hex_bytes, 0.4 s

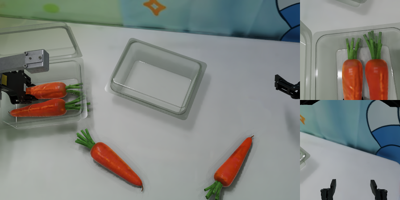R 328 692 353, -23 59 77, 96 4 26, 70. L -308 816 370, 32 94 14, 10 11 -99, 25. Camera 836, 0 92 39, 100 0 0

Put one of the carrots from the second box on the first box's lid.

8008008008008008000008187F77AE800800800BFA
